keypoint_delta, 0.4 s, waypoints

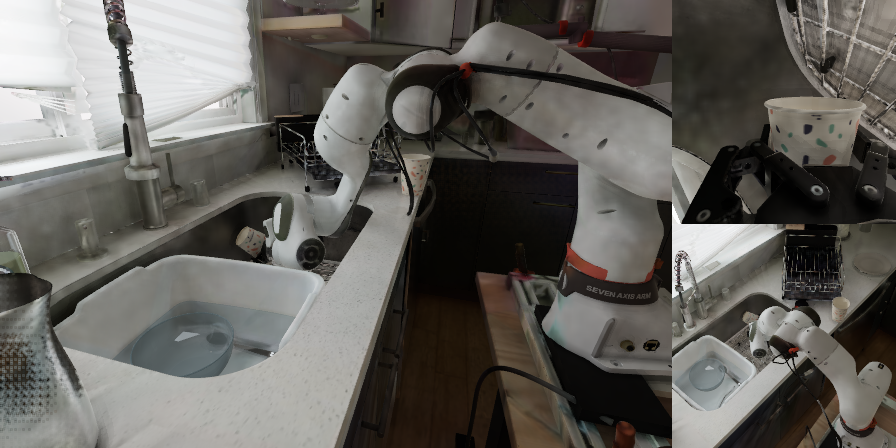R -225 449 951, -50 32 80, -44 71 -55, 79. Camera 305, 0 37 93, 100 0 0

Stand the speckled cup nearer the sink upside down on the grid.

R501495520541551500502499500
